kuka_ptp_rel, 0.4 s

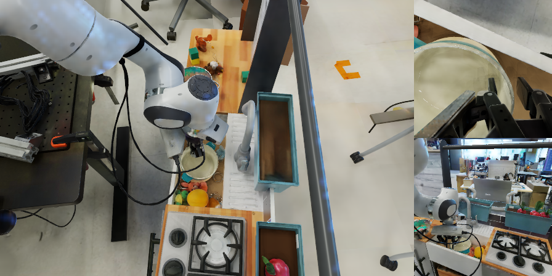R joints -14 74 7 -79 -11 146 -17, 620 -71 -48, -13 3 -99, -26 96 6, 28. Camera 647 -460 779, 3 45 -89, 100 -8 -1

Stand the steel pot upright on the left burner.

PTP_REL {A1 0.31, A2 0.18, A3 -0.24, A4 0.50, A5 0.16, A6 -0.39, A7 0.08}
GRIP(27.2)
